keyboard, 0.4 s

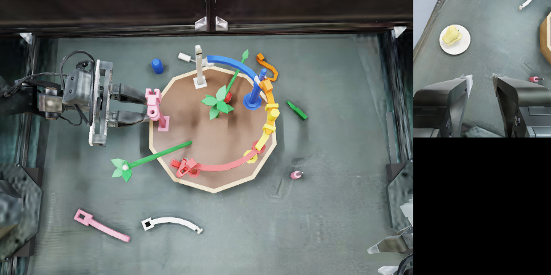R 250 502 -75, -47 86 -20, -38 0 92, 24. L -107 572 180, 96 26 -4, 4 -1 100, 15. Camera 718, -1 98 22, 100 1 0

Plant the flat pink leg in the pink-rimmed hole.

L> f9 x15
